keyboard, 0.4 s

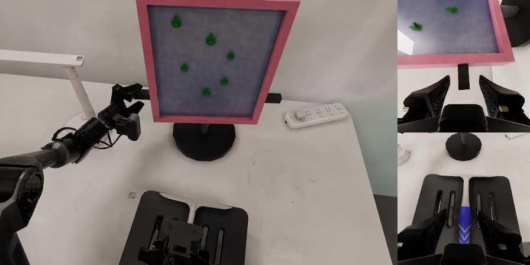R -9 663 153, 7 81 58, 98 5 -19, 67. L -152 607 561, 56 9 82, -5 100 -8, 63. Camera 805, 4 81 58, 100 -4 0

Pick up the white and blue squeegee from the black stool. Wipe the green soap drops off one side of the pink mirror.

R> d1 f6 k1 l1 x40 L> d4 f2 w5 x40
